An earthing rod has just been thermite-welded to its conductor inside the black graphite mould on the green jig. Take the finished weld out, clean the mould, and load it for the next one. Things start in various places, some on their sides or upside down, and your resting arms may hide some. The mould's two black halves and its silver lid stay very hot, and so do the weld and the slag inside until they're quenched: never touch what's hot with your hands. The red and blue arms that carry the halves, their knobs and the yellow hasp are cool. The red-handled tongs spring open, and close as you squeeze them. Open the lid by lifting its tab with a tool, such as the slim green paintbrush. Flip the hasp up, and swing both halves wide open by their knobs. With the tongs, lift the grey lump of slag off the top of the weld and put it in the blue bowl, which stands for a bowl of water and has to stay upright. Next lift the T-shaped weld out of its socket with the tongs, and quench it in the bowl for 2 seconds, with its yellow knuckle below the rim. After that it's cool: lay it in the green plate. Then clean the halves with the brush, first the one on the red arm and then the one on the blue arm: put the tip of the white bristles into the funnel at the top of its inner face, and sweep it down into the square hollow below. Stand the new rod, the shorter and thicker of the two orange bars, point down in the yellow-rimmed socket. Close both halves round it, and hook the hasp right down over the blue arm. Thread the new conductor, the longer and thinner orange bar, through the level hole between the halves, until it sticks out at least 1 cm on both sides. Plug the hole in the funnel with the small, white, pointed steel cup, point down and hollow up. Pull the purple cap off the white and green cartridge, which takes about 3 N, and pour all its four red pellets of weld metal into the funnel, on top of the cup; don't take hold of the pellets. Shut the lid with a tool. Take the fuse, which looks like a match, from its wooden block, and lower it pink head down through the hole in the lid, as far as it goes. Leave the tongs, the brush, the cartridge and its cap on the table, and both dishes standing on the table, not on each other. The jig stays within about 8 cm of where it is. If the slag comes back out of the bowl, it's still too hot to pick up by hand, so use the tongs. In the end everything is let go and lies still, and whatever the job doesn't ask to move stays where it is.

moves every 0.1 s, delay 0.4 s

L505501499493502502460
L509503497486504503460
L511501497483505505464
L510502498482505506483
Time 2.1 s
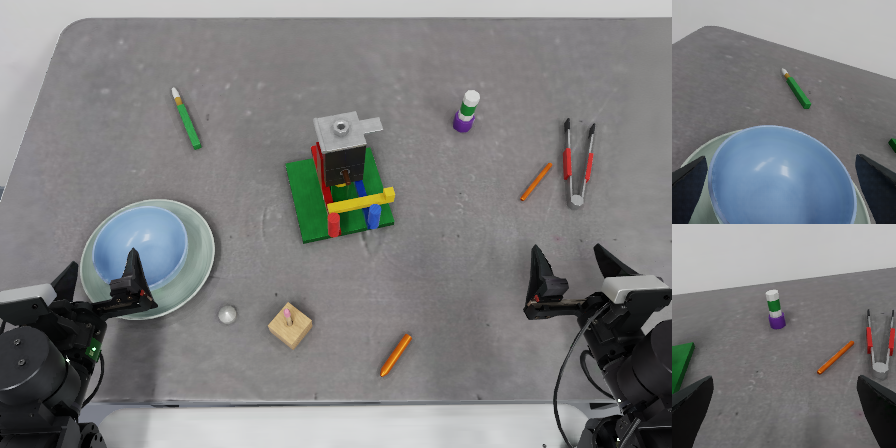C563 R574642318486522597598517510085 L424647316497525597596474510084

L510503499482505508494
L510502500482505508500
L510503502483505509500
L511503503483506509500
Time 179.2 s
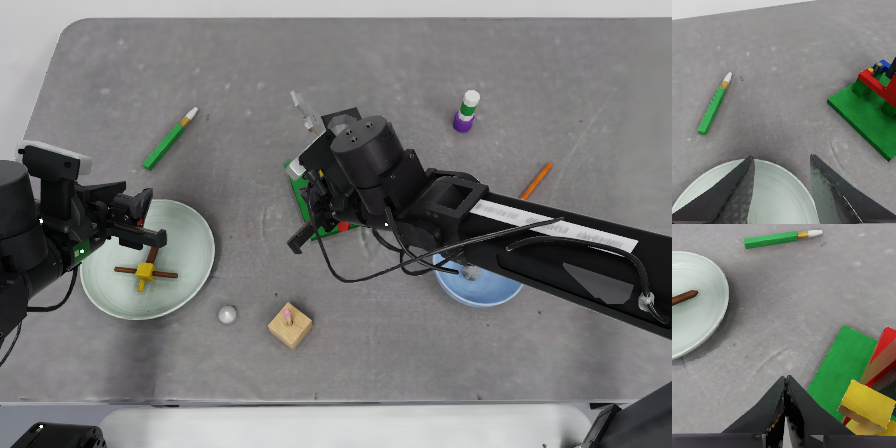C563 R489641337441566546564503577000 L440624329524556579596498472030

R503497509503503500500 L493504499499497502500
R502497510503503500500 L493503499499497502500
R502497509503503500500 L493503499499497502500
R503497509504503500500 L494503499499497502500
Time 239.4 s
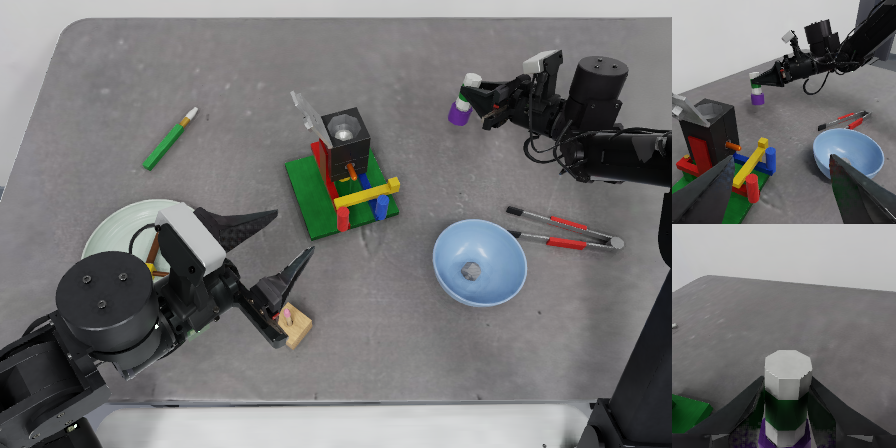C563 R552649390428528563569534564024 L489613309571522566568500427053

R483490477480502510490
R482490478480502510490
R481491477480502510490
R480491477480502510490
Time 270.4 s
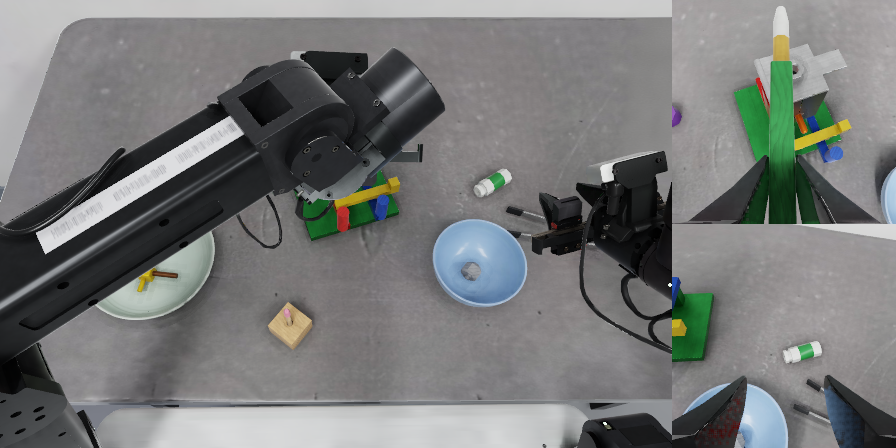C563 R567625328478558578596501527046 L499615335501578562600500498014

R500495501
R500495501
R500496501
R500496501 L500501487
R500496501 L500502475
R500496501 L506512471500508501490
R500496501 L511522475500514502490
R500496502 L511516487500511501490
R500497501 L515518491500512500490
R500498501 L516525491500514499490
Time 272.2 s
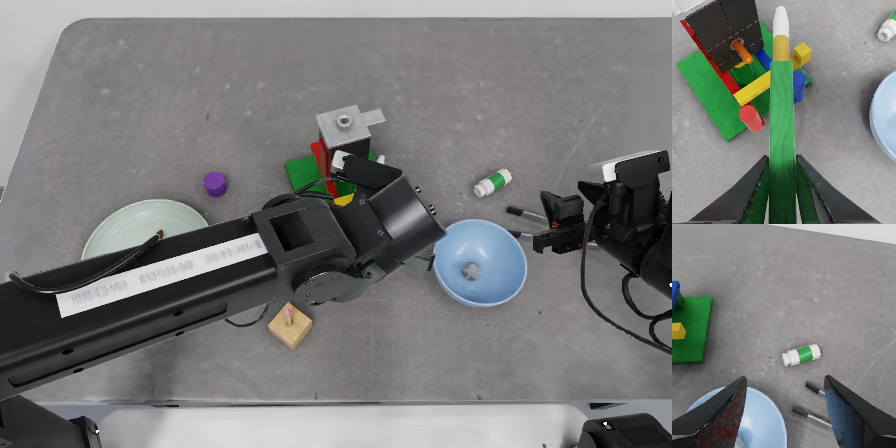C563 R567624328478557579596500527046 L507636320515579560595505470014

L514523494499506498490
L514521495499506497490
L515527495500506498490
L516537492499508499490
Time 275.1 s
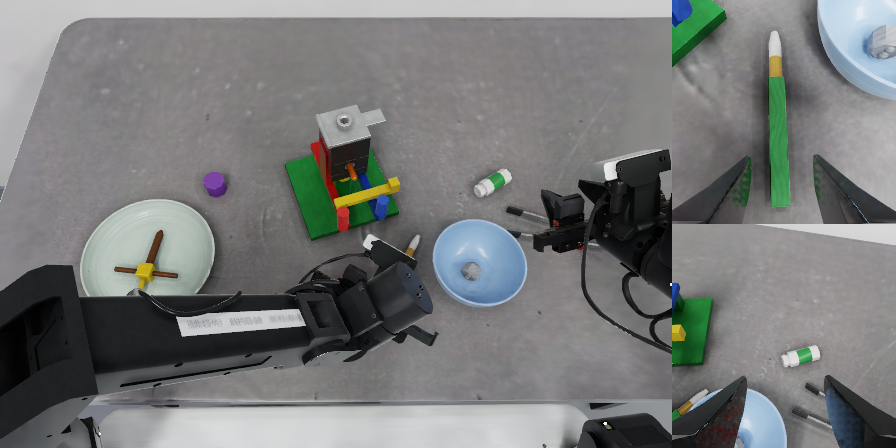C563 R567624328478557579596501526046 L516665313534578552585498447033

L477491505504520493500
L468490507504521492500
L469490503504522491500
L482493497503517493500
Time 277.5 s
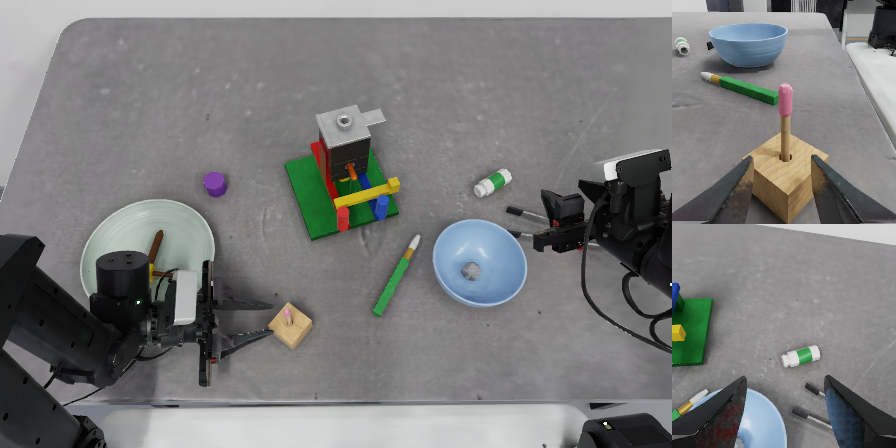C563 R567624328478557579596501526046 L479665302597521510510501401031

L501500497
L500500497
L500499497
L500499496
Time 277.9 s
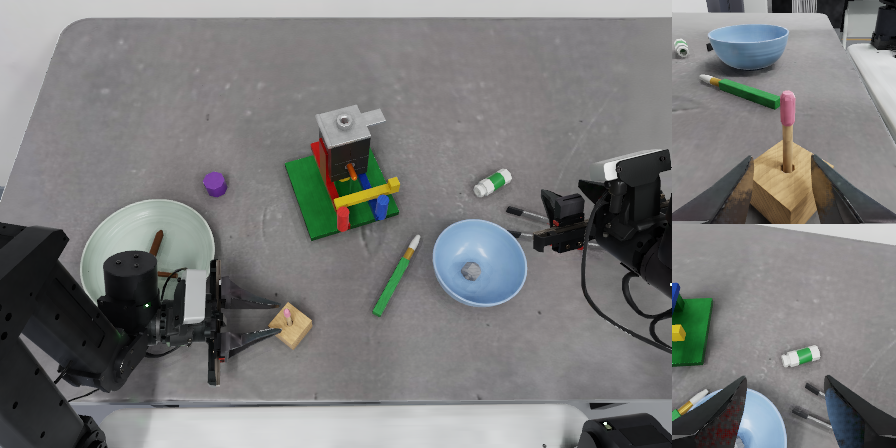C563 R567624328478557579596501526046 L481665302597521510510501401031

L500500496
L500500496
L500500496
L500500497
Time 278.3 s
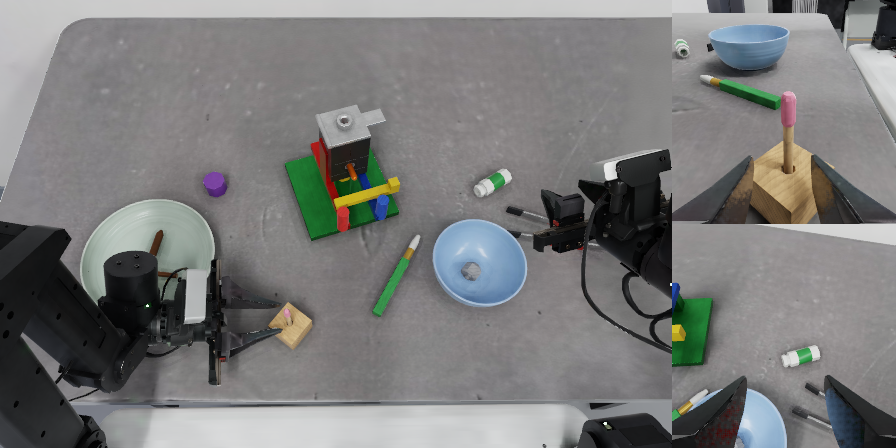C563 R567624328478557579596501526046 L481665302597521511510501401031

L500500497
L500500496
L500499497
L500499497
L504501496
L508502496
L510501497
L510501498
L505501498
L501499499
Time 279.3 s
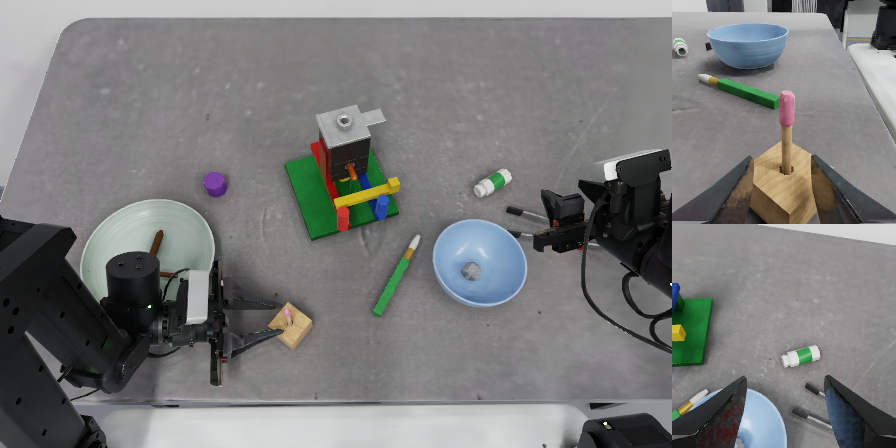C563 R567624328478557579596501526046 L482666302597521510510501401031

L500499498500501500469
L500499498500501500469
L500500497499501500483
L499500497
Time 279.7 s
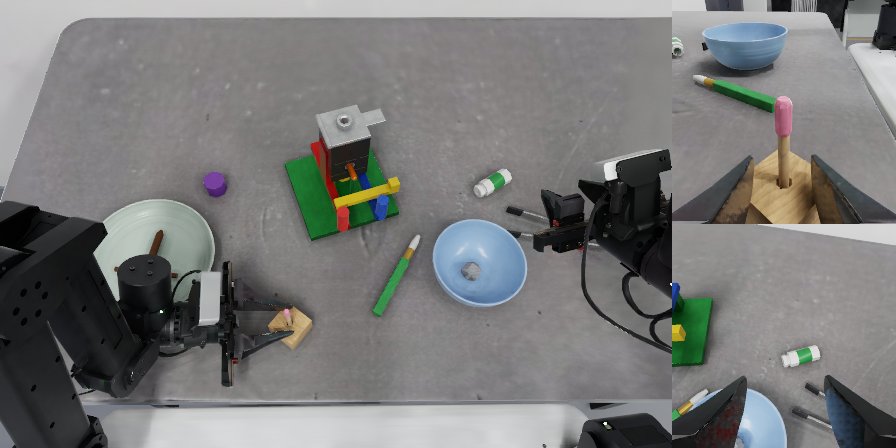C563 R567624328478557579596501526046 L485667302597521510510501401031

L499500497
L499500497
L500492497
L500484496
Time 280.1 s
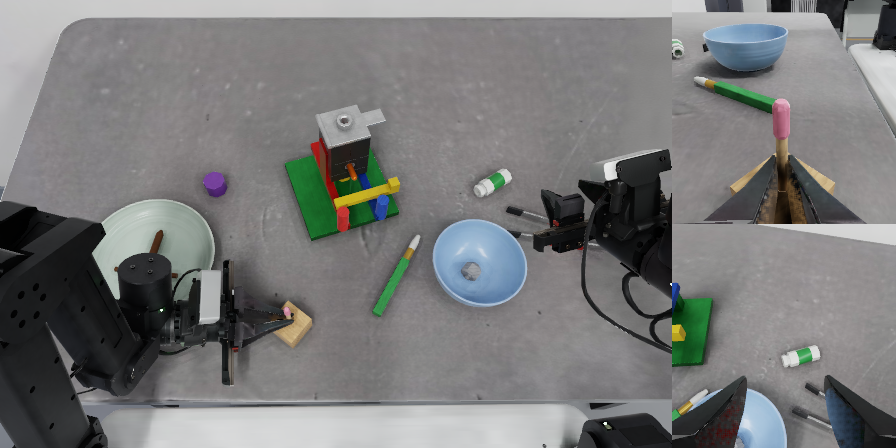C563 R567624328478557579596501526046 L485667302597521510510501401004

L499481496
L499482495
L499491495496500501497
L499499496497500501497
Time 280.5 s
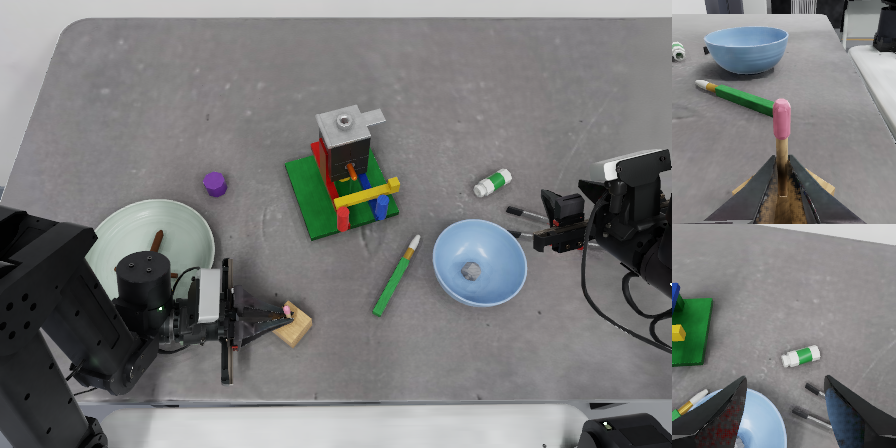C563 R567624328478557579596501526046 L485664303597521510510502401004

L500502497
L500500497
L500500497
L500500497
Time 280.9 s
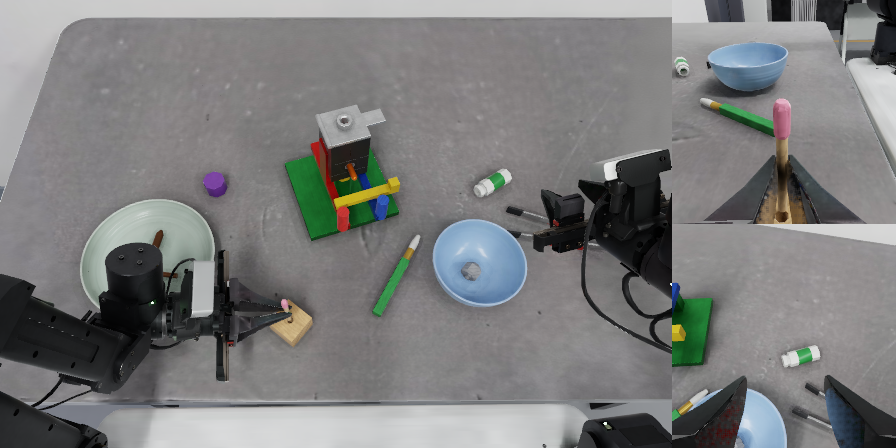C563 R567624328478557579596501526046 L485658302597521510510502401004

L500500497
L500500497
L500500497
L500500497
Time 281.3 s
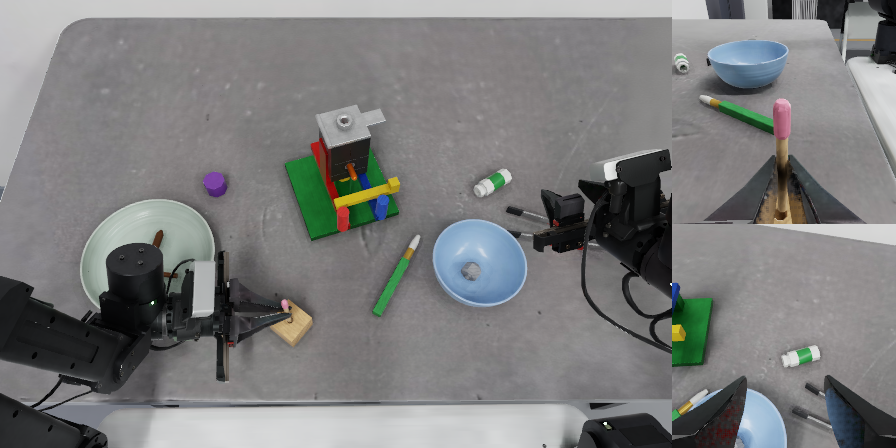C563 R567624328478557579596501526046 L485659302597522510510502401004

L500500497
L500500497
L500500498
hold
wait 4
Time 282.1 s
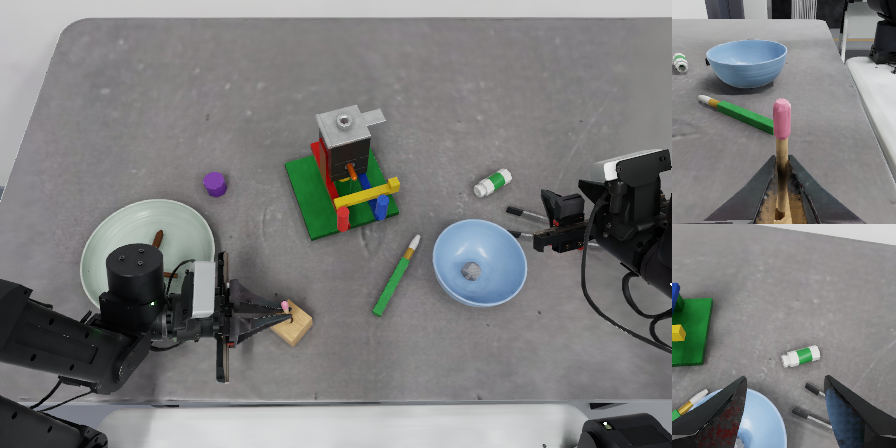C563 R567624328478557579596501526046 L485659302597522510510501401004

L500487499
L500475500501501500496
L502475506508501501496
L503483511514500502496
L504487515519500503496
L505488518522500503496
L505488518523500503496
L505487518523499503496
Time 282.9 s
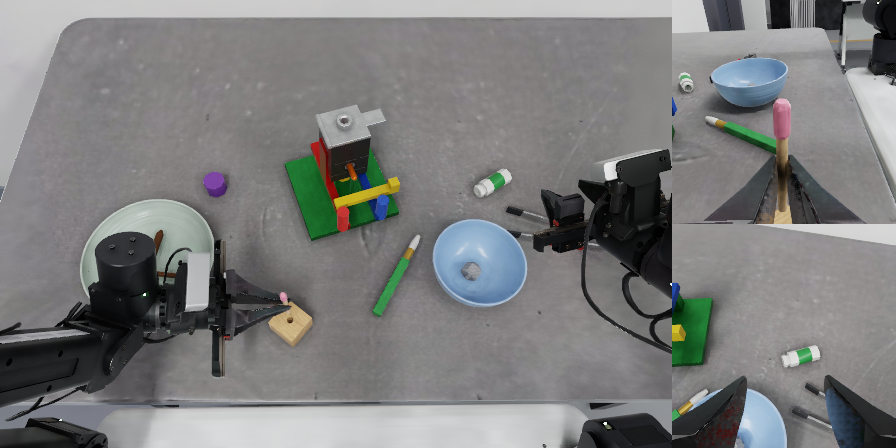C563 R567624328478557579596501526046 L485650303597521510509508401004

L505486518523499503496
L505485517524499503496
L505484517524500503496
L505483517524499504496
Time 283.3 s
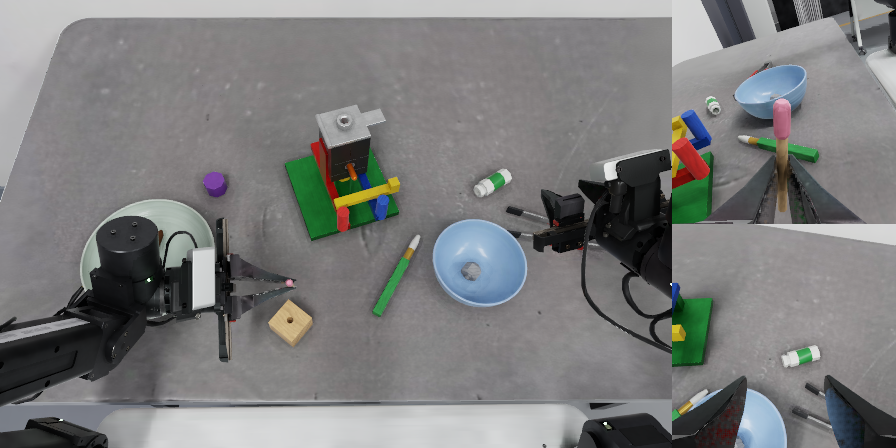C563 R567624328478557579596501526046 L487646308597521515507533406004

L505483517523499504496
L504484517523499504496
L504485517523499504496
L505485517523498505496
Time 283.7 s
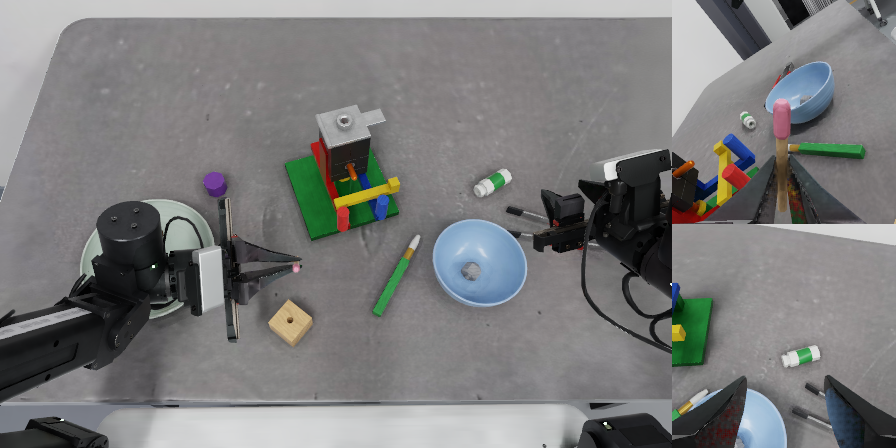C563 R567624328478557579596501526046 L489641314596520520505558419004

L505484518523498505496
L505485519522498505496
L505486519522498505496
L505487520522498505496
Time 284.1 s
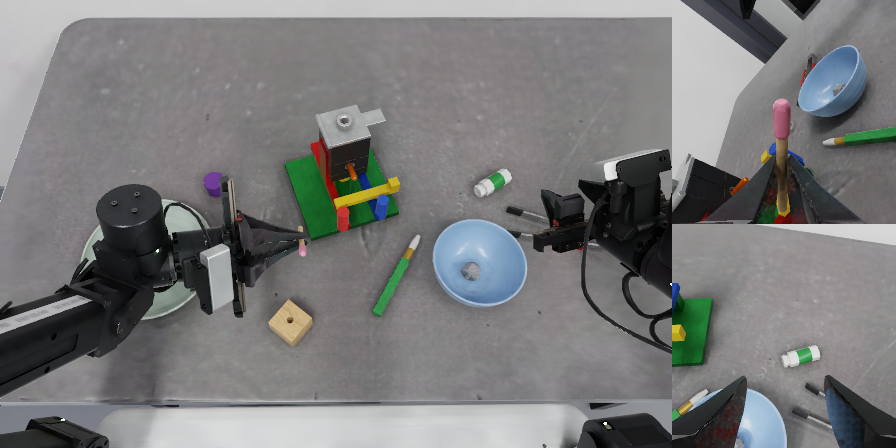C563 R567624328478557579596501526046 L491635319595518526502579438004

L505486521523498504496
L505485521524498504496
L506484521524498505496
L506484521523497505496
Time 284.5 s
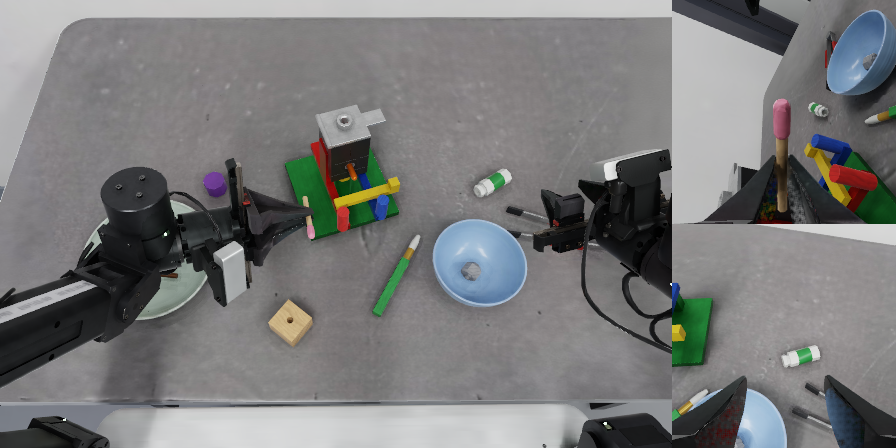C563 R567624328478557579596501526046 L493630325593517531497592461004

L505485520523497506496
L505486520523496506496
L505485521523496506496
L505485521523496506496
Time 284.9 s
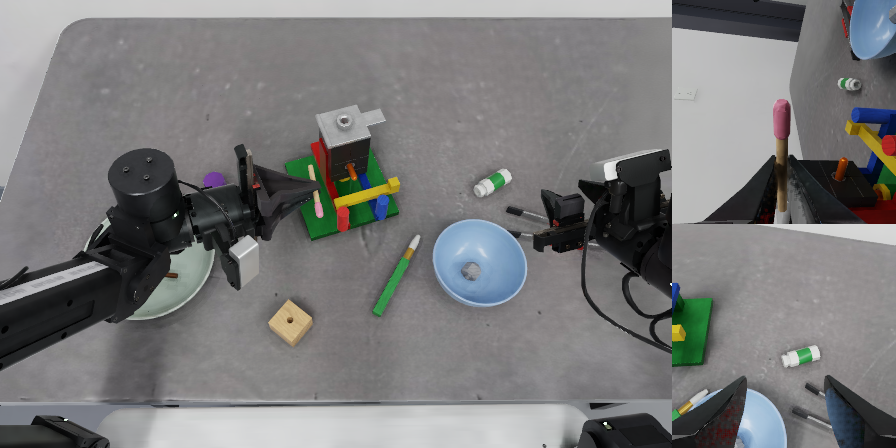C563 R567624328478557579596501526046 L495626332592513537491599488005

L505484520523496506496
L505485519523496506496
L505486518523496506496
L504486518523496506496
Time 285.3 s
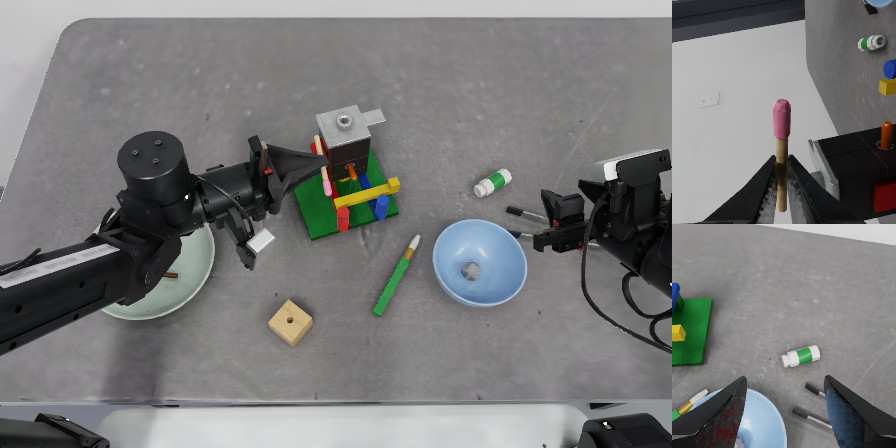C563 R567624328478557579596501526046 L497622337591510541484598511005

L504486517523497506496
L504487516523497506496
L504488515523498505496
L504488515523498505496
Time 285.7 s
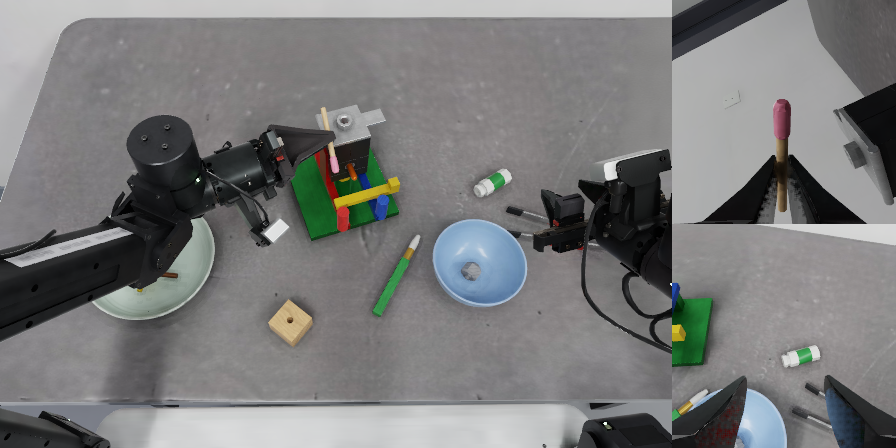C563 R567624328478557579596501526046 L499618344588505547475589539005

L503488514524499505496
L503489512524499505496
L502490511524499505496
L502491510524499505496
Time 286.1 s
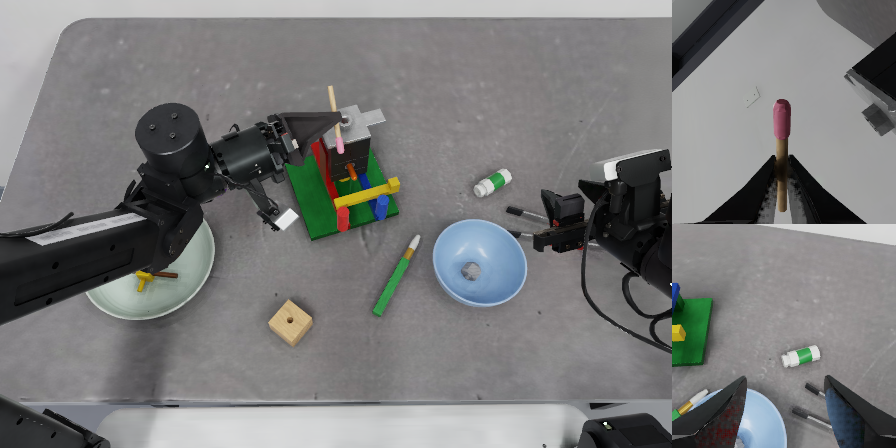C563 R567624328478557579596501526046 L501615348588500548468576557005

L501492510524498505496
L502492509523498505496
L501492509524498505496
L501493509524498505496
